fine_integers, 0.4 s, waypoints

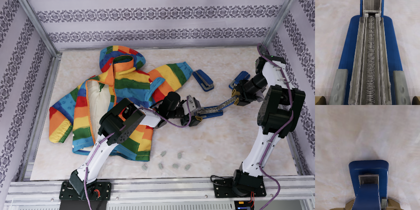R 360 -334 85, -4 41 -91, -99 -11 0, 25. L 337 -178 11, 16 -91 -38, -98 -17 1, 59. Camera -150 8 953, 49 1 -87, -2 -100 -1
35953,-33444,8503,-21001,18810,4547,2537,33654,-17802,1128,16433,-13709,10911,5920

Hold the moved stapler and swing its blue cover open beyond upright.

36136,-35356,4502,-21877,18757,4253,2074,33653,-17797,1128,16431,-13707,10915,4463
